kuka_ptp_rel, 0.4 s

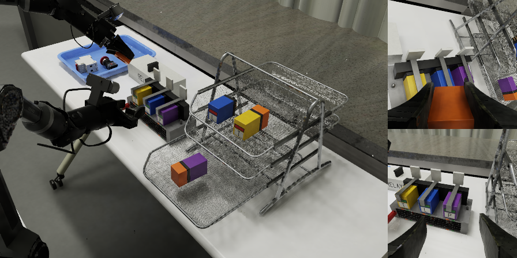R joints 46 92 -39 43 -42 -30, 366 -69 171, 92 27 -27, 29 -96 4, 57. L joints -10 106 -83 -49 38 24, 464 101 213, 54 -56 -63, -26 -82 51, 36. Camera 4 -789 704, 49 63 -61, 79 -61 1

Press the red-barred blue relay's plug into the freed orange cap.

R: PTP_REL {A1 -8.27, A2 -8.38, A3 6.16, A4 -11.15, A5 3.88, A6 7.24}
R: GRIP(56.9)
L: PTP_REL {A1 -1.33, A2 -2.10, A3 0.85, A4 3.25, A5 1.59, A6 -11.40}
L: GRIP(20.3)
